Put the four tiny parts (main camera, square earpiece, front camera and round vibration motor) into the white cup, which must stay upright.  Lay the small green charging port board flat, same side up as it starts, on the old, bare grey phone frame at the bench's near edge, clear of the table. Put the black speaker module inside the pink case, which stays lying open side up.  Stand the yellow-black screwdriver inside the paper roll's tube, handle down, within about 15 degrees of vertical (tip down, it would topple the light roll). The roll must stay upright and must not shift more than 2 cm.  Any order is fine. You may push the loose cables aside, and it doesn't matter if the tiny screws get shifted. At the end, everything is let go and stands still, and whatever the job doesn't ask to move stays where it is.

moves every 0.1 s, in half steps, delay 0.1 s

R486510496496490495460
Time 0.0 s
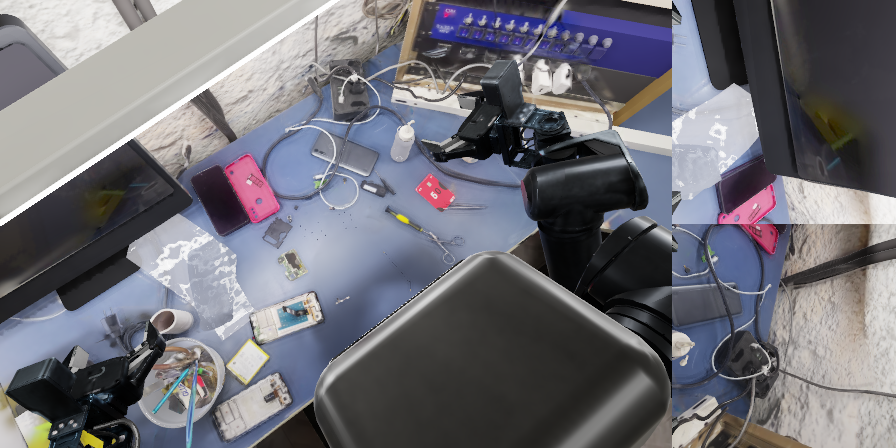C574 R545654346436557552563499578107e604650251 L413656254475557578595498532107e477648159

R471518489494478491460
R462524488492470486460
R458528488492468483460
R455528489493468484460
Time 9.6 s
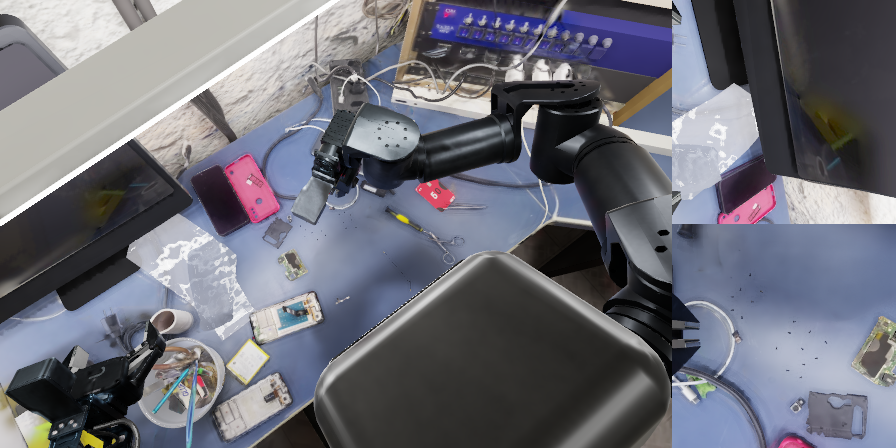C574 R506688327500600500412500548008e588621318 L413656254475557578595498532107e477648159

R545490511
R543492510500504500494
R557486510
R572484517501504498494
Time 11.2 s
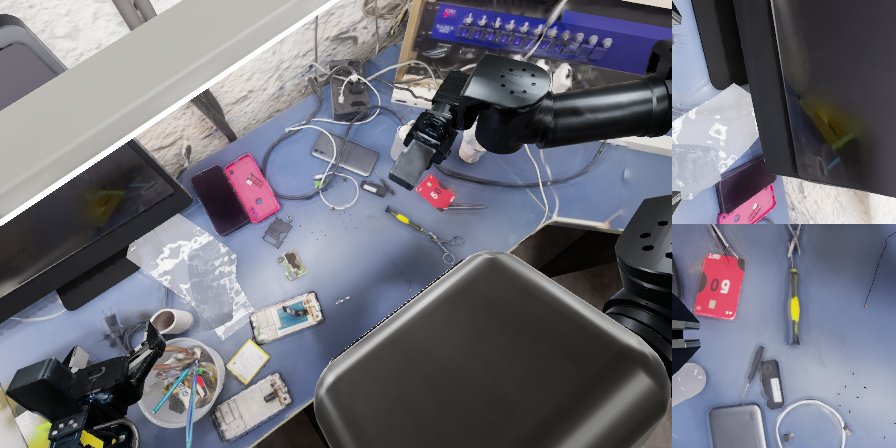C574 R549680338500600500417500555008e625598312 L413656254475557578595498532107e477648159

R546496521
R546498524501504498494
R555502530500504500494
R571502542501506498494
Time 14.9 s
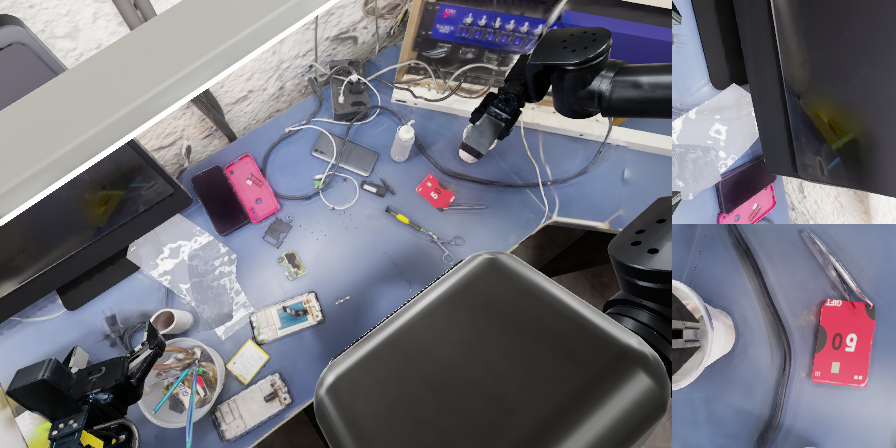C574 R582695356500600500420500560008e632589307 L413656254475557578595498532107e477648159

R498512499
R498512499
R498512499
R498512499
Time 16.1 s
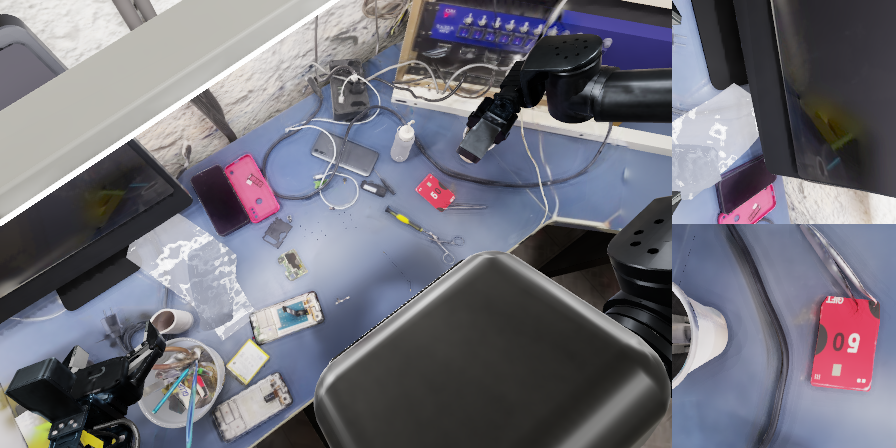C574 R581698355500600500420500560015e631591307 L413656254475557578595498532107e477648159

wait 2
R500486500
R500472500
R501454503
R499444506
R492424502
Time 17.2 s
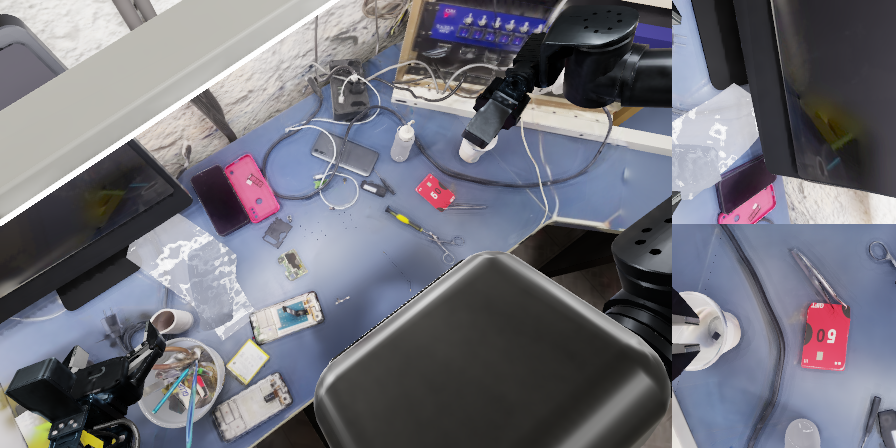C574 R574679351501600501422500563015e634583306 L413656254475557578595498532107e477648159

R431492464499504502513
R431496464499506502513
R427498462500504504509
R429500463501504503500
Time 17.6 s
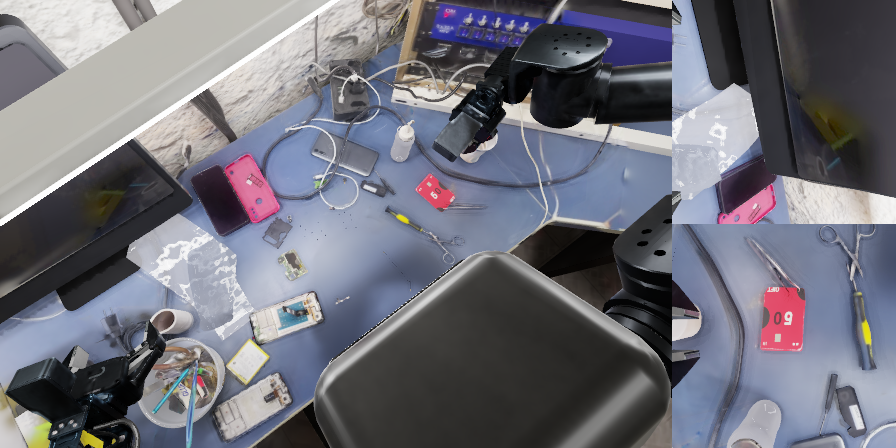C574 R563679345501600500425500567026e631589308 L413656254475557578595498532107e477648159

R429502463499504502500
R427504462499504502500
R427506466501504503500
R424508467498504503500e455570512
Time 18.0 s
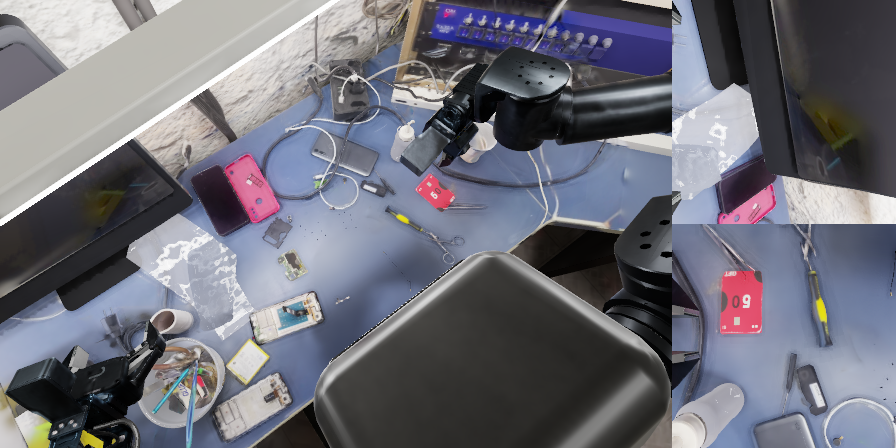C574 R548680338501600501429500570026e623600312 L413656254475557578595498532107e477648159

R426508468499504502500e450572509
R428518469498506503500
R428520472496506502500
R429518477499506502500
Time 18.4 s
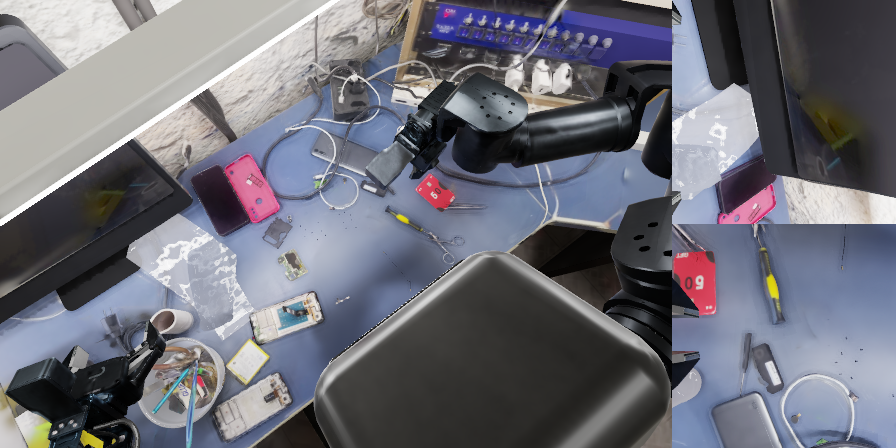C574 R536683333501600500432500573027e613611314 L413656254475557578595498532107e477648159

R426516479499506502500
R426518479500506500500
R426516482502506501500
R428518479499504502500
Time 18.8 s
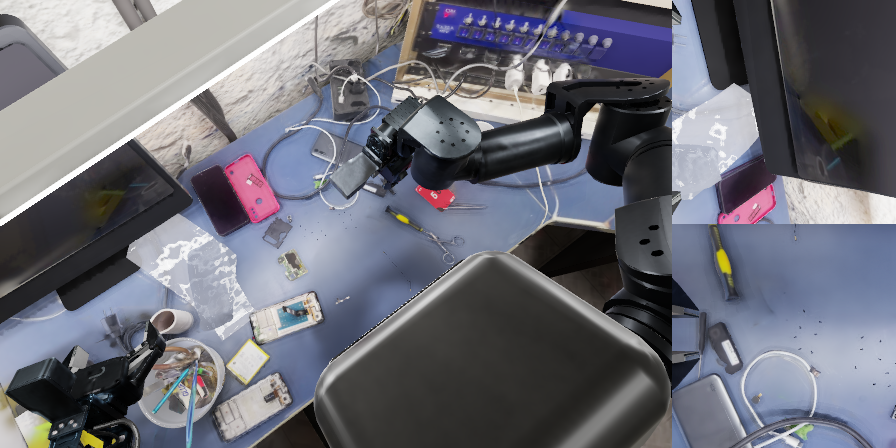C574 R522687329500600501436500577027e599620315 L413656254475557578595498532107e477648159

R429518481499506502500
R429516481500506500500
R427516480500506500500
R426516482500506500500
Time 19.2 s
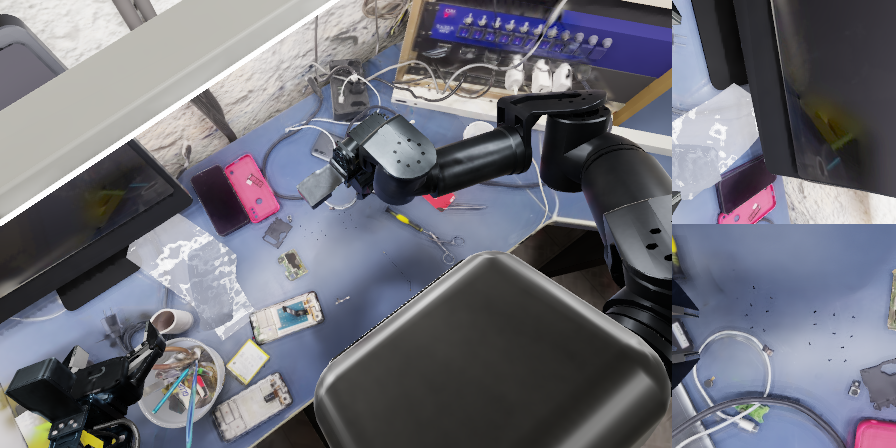C574 R508691325500600501440500580027e585626315 L413656254475557578595498532107e477648159

R428516483499506502500
R428516483499506502500
R431516483500506500500
R435514483500506500500
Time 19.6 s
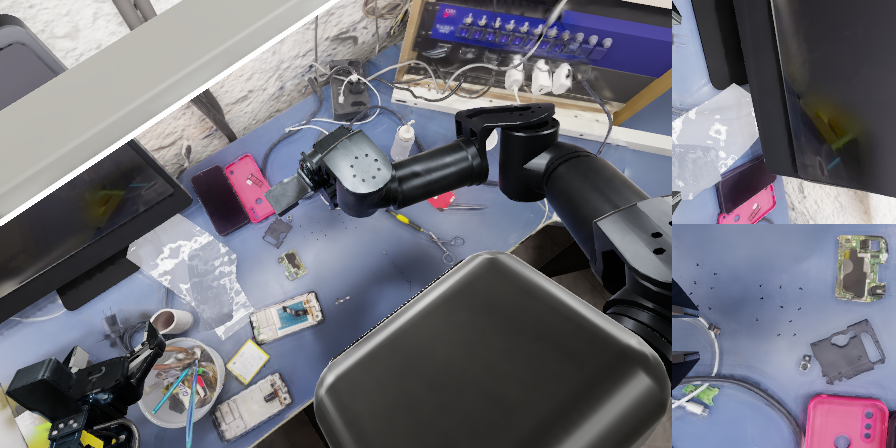C574 R493696321500600500444500583027e570630311 L413656254475557578595498532107e477648159

R457508490
R465506492
R467508493500504500500
R465506492
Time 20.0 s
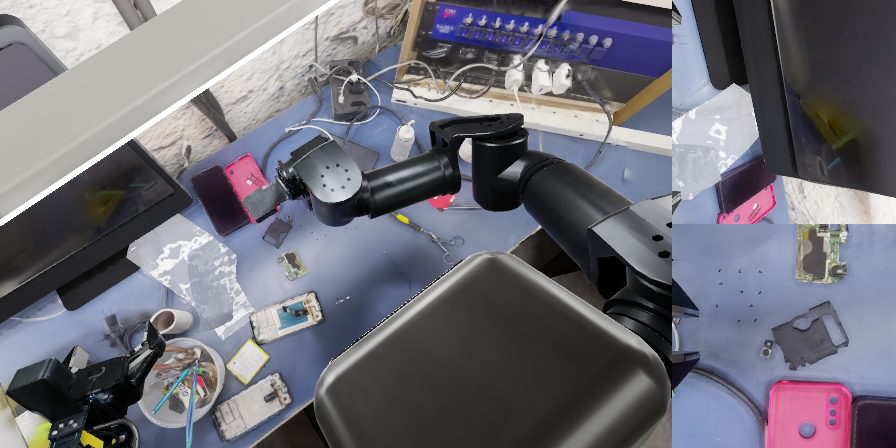C574 R487698319500600500446500584027e562631309 L413656254475557578595498532107e477648159

R473504495
R479502496502502501500
R480502497
R485502498
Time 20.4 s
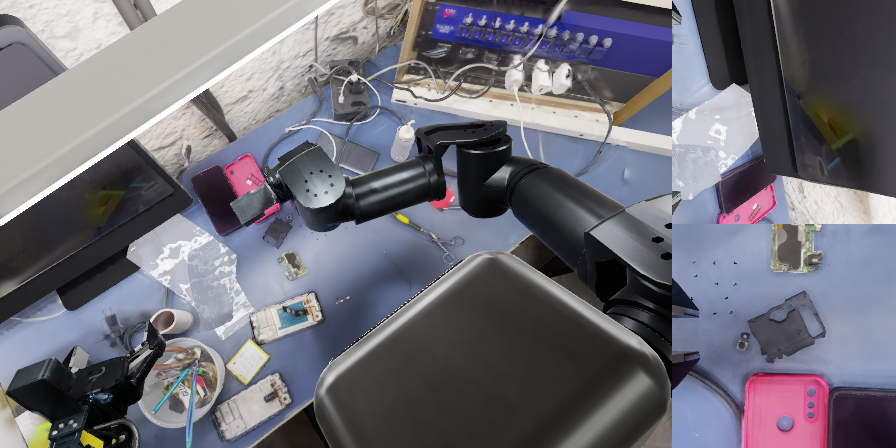C574 R482699318500600501447500585027e557631307 L413656254475557578595498532107e477648159

R487500499
R488500500500502500500
R487500499
R488500500
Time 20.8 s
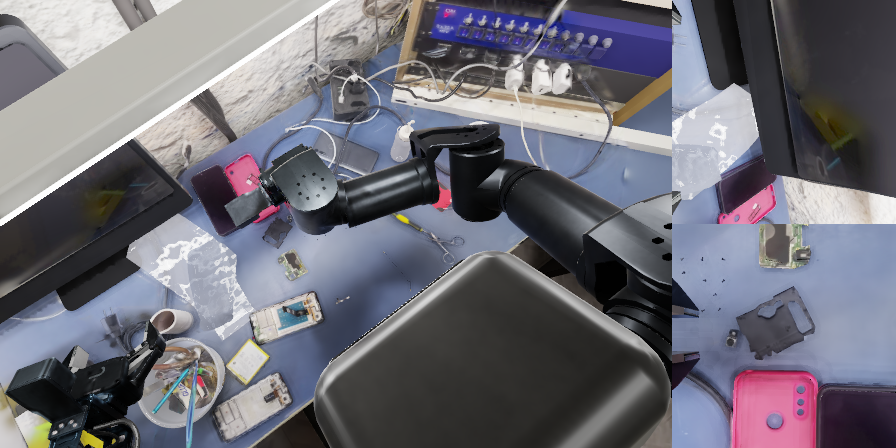C574 R480700317500600501448500585027e554632305 L413656254475557578595498532107e477648159

R490498501
R493496503
R496496502
R498496503
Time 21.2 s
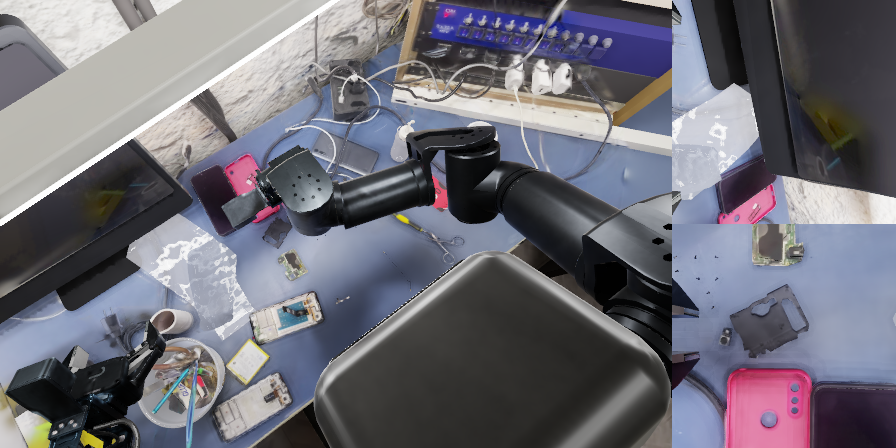C574 R479700317500600501448500586027e553632305 L413656254475557578595498532107e477648159

R498498503
R498498503
R499498502
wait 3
R495510497
R492520495
R490526489
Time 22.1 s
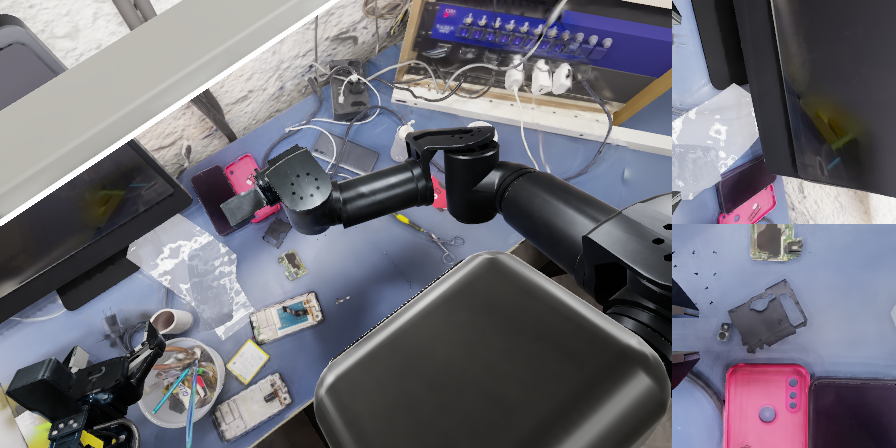C574 R477702317500600501448499586027e552632304 L413656254475557578595498532107e477648159

R493526489
R495522490
R496516491
R499514494
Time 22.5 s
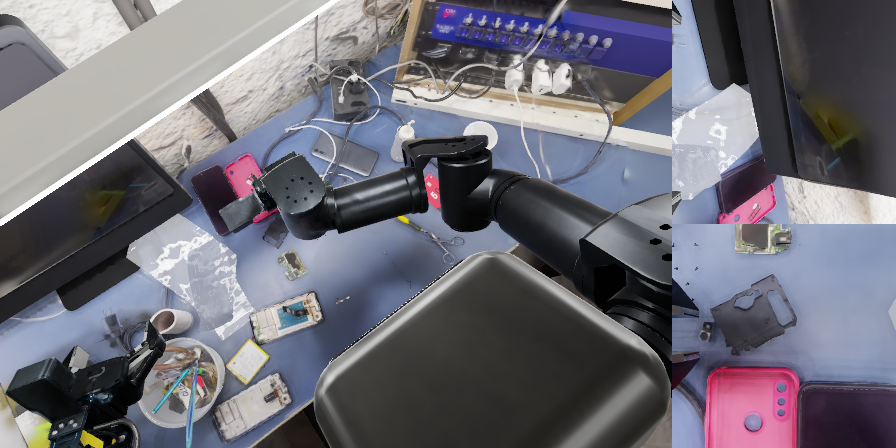C574 R476705316500600501448499586027e550633302 L413656254475557578595498532107e477648159

R500514496
R502514497
R500510496
R500510496
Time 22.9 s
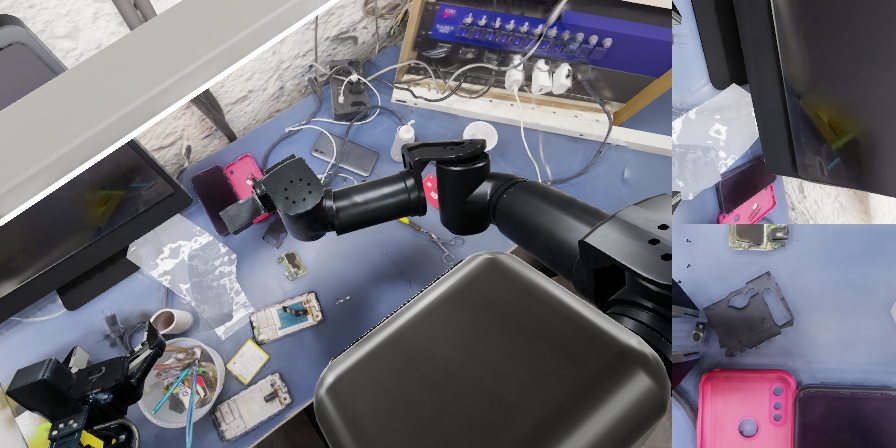C574 R476707316500600501448499586027e550634301 L413656254475557578595498532107e477648159

R500512496
R502512497
R502506497
R502504497
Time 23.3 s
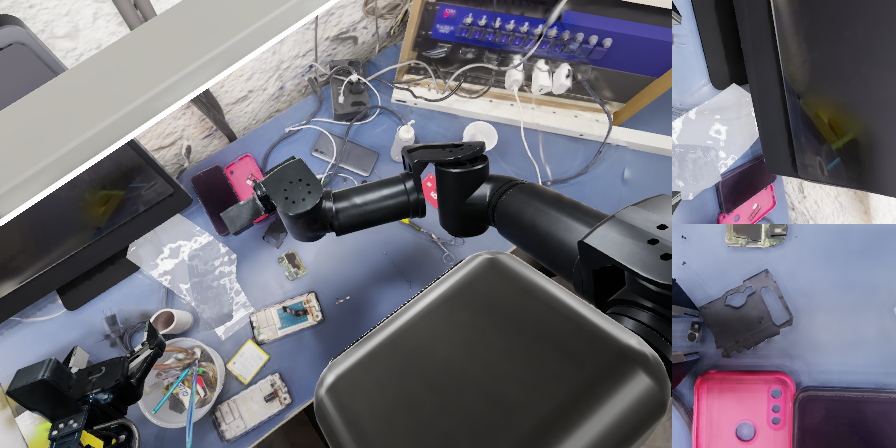C574 R476708316500600501448499586027e550634300 L413656254475557578595498532107e477648159

R502502497498500499474
R500502496498500499474
R501502498500500500484
R501502498500500500485
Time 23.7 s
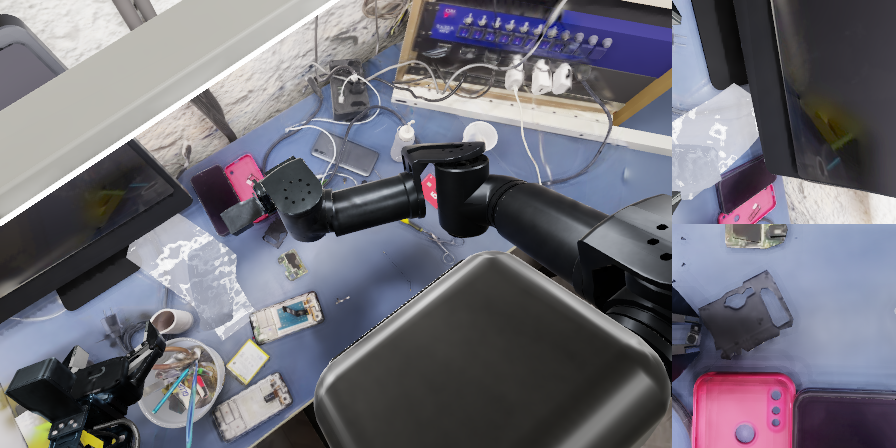C574 R476708315500600501448499586016e550634301 L413656254475557578595498532107e477648159

R501502498500500500485
R501502498500500500485
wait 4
R500484500
R500468500
R503446507
R510432511
R532442520
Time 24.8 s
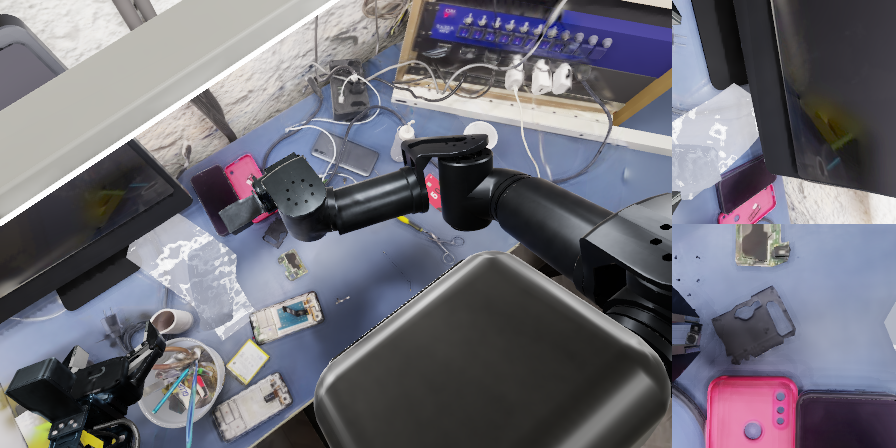C574 R478700314501600499449501586016e553632304 L413656254475557578595498532107e477648159

R551458525
R561470527
R562474525
R567478525
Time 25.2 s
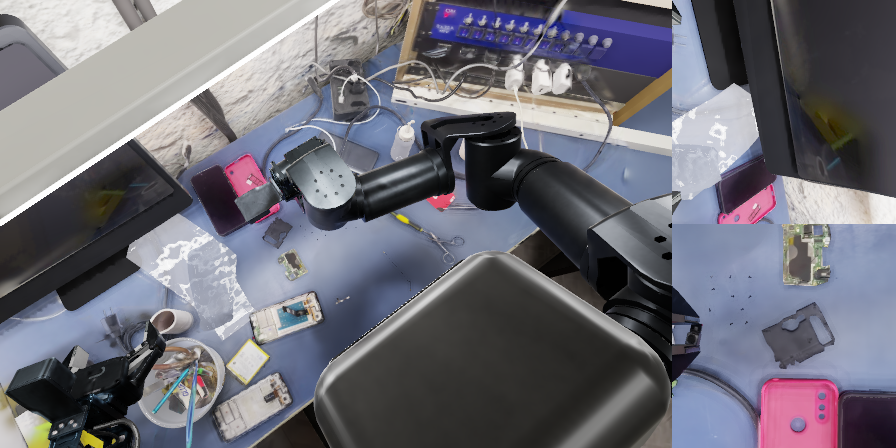C574 R489693319500600500448500585016e563629310 L413656254475557578595498532107e477648159

R570480525
R544488516
R543488515
R556484516
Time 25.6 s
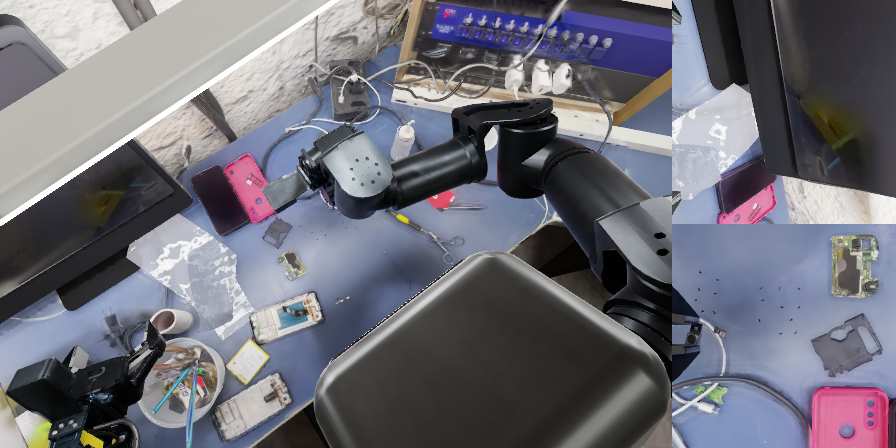C574 R500691322500600500448500585016e575627314 L413656254475557578595498532107e477648159

R570482525
R543488515
R544488513
R556484516
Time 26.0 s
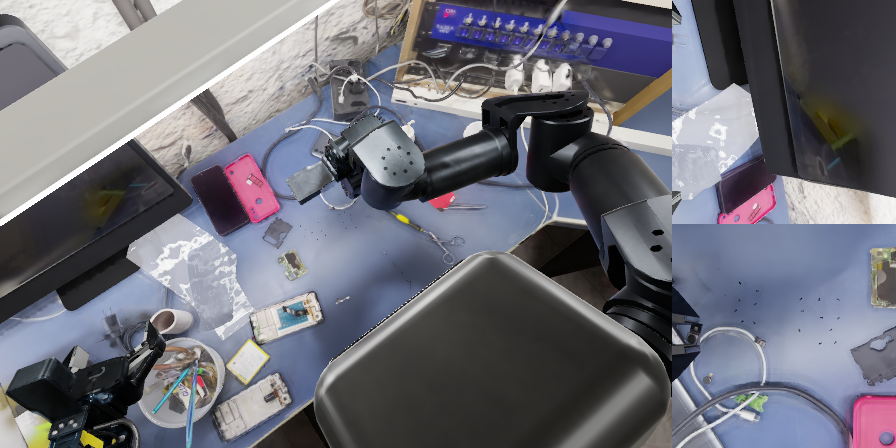C574 R513688325500600500448500585016e587624315 L413656254475557578595498532107e477648159

R570482525
R543488515
R544488513
R556484516
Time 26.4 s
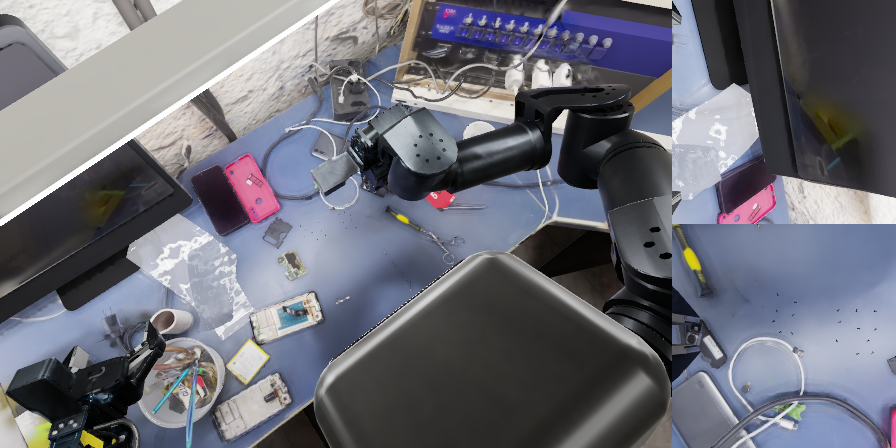C574 R523685328500600500448500585016e598621315 L413656254475557578595498532107e477648159

R570482525
R544488516
R544488516
R555486518
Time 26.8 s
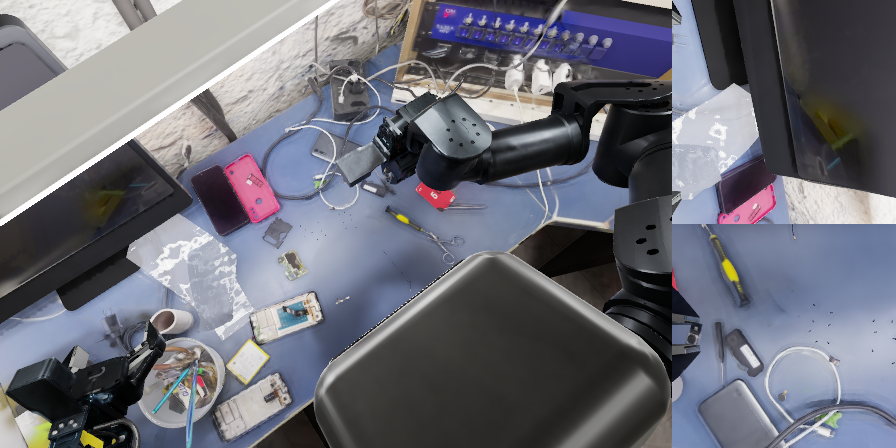C574 R532683331500600500448500585016e608617314 L413656254475557578595498532107e477648159

R571484526
R544490516
R545492519
R554492522
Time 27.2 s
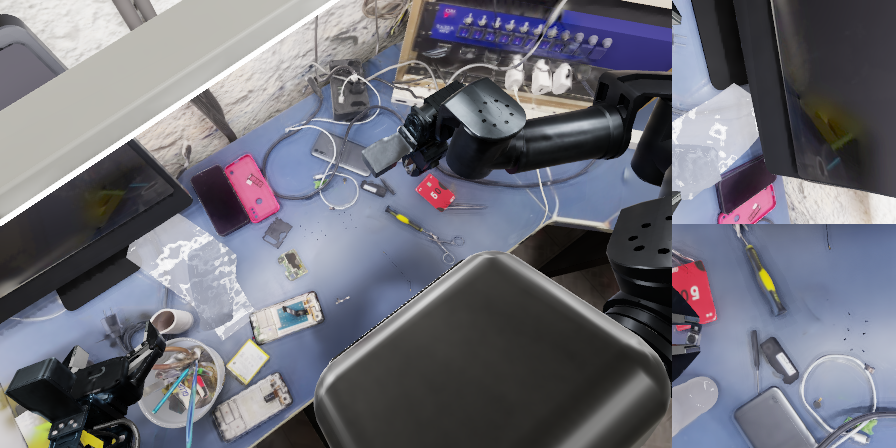C574 R544681335500600500448500585016e619609311 L413656254475557578595498532107e477648159

R571488533
R546492521
R544496523
R553500528
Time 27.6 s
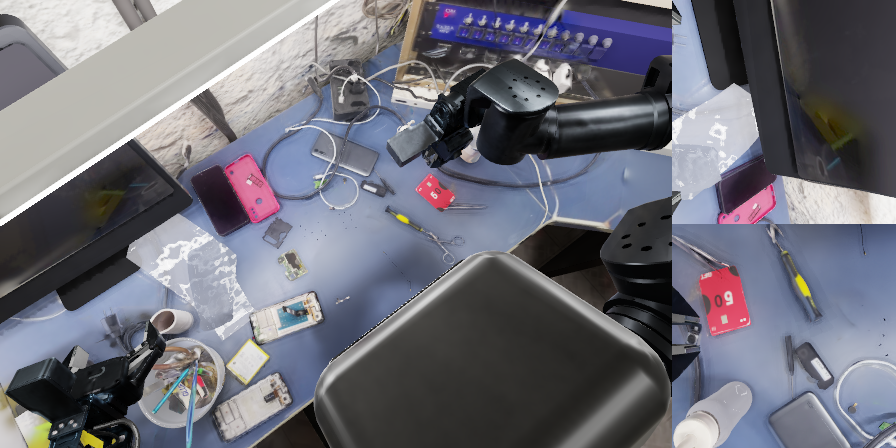C574 R553680338499600500448500585016e625602309 L413656254475557578595498532107e477648159

R571498542
R546496529
R546498529
R553500533
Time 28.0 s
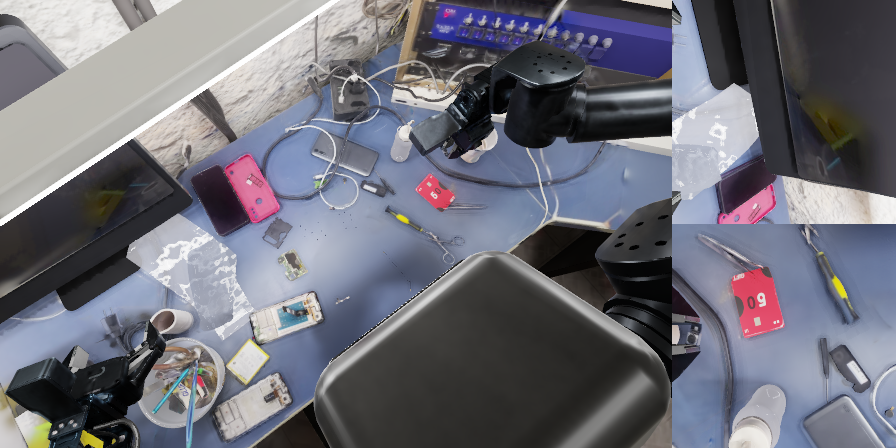C574 R563681344499600500448500585016e631593308 L413656254475557578595498532107e477648159

R566500541
R546498529
R537498523
R534500521
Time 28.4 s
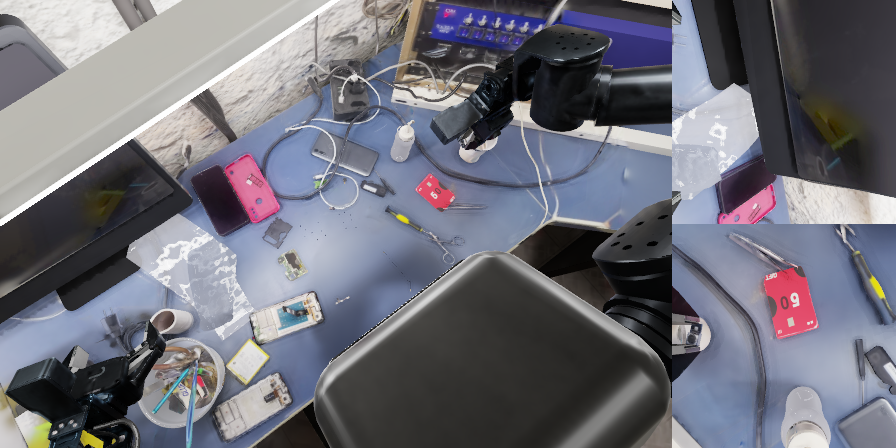C574 R573681350499600500448500585016e633586306 L413656254475557578595498532107e477648159

R534500521
R527500517
R522500514
R519500512
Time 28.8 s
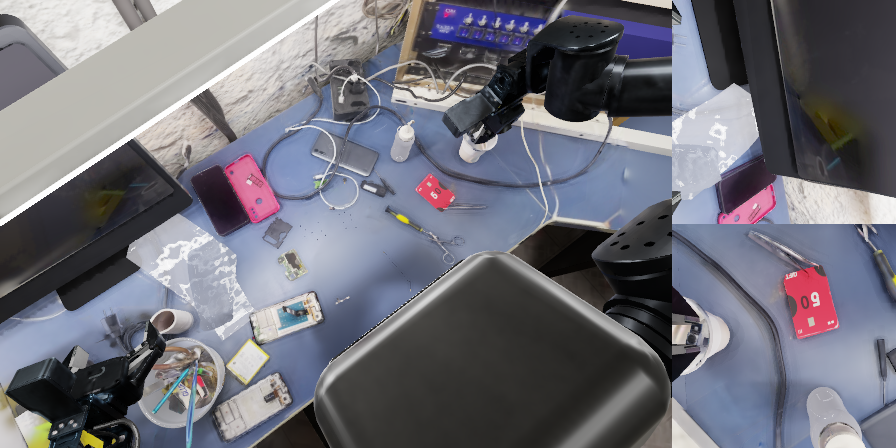C574 R578681353500600500448500585016e634583306 L413656254475557578595498532107e477648159

R515498510
R512498507
R512500507
R510500506
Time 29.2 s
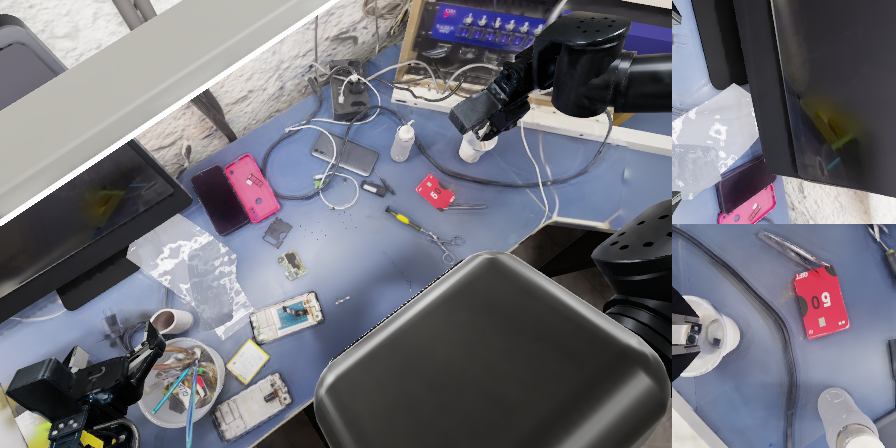C574 R580681354500600500448500586016e634582305 L413656254475557578595498532107e477648159

R511498509
R507498507
R506500506
R502500501
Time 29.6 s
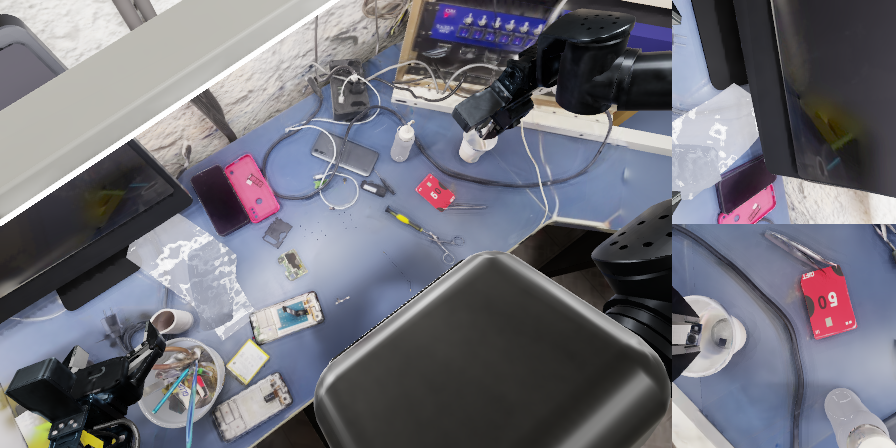C574 R581681355500600500448500586016e634581305 L413656254475557578595498532107e477648159

R502498501
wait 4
R500514504
R501530506
R501544503
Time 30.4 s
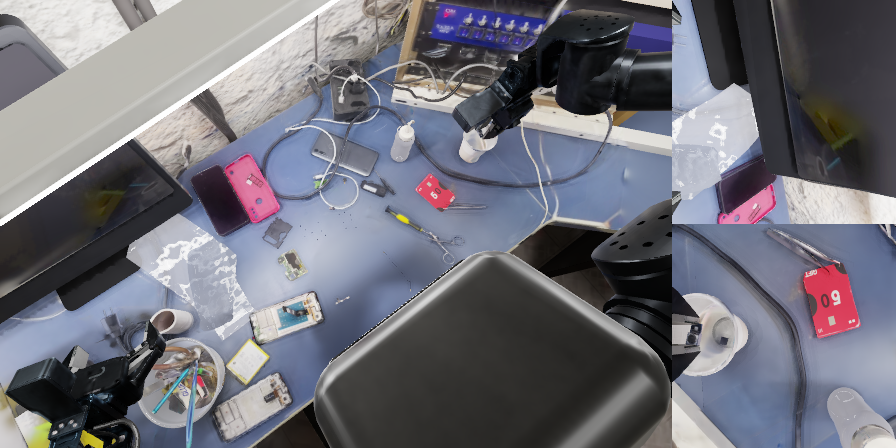C574 R582684356500600501448499586016e634584306 L413656254475557578595498532107e477648159

R501546498
R499540497
R499522497
R501518498
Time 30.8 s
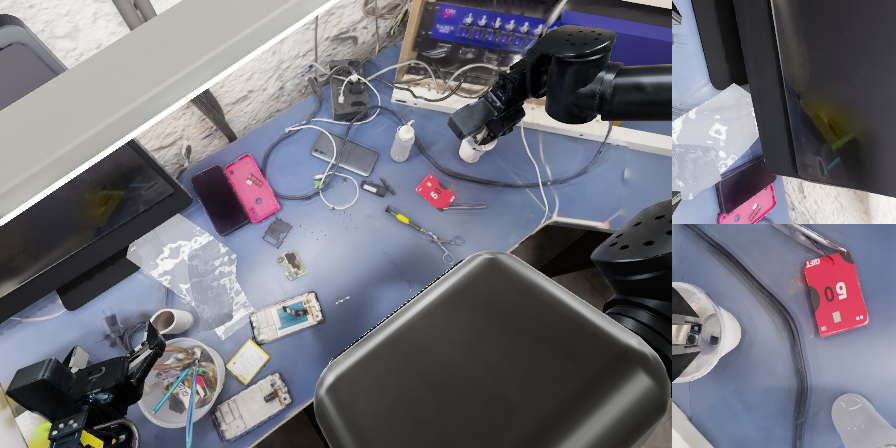C574 R582690356500600501448500586016e633588306 L413656254475557578595498532107e477648159

R502520501
R501522498
R499518497
R501514498
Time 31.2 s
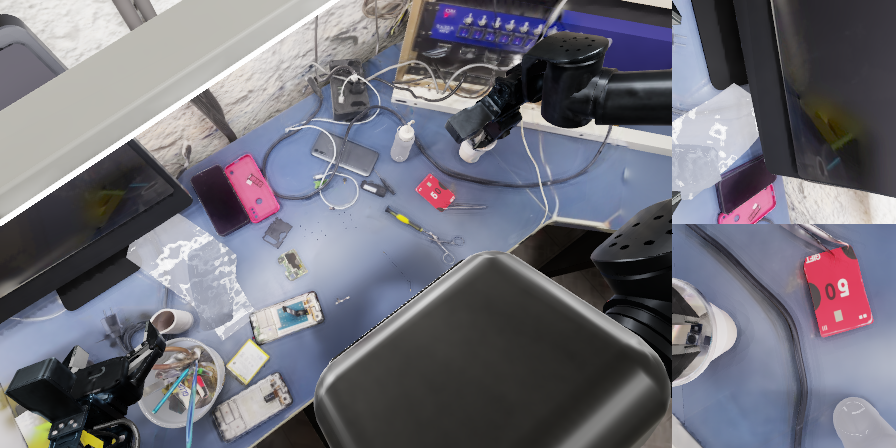C574 R582694356500600501448499586016e633591306 L413656254475557578595498532107e477648159

R501512498
R502512501
R500514500
R501512498
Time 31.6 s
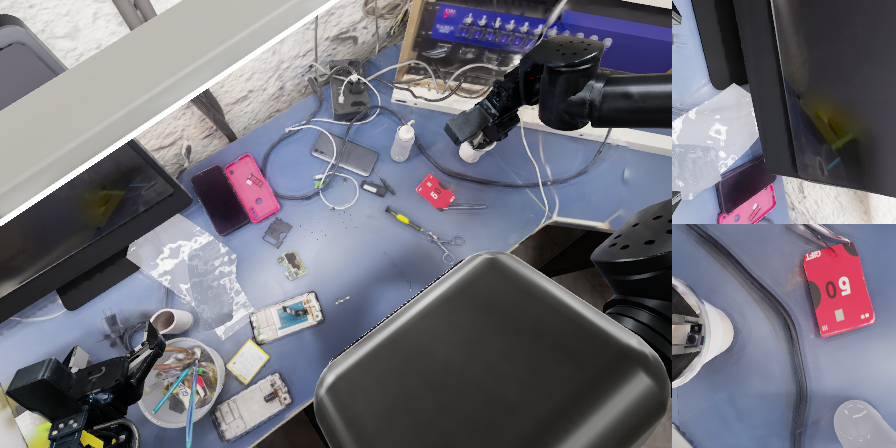C574 R582696356500600501448499586016e632592306 L413656254475557578595498532107e477648159

R501508498500500500514
R502504501500500500507
hold
hold
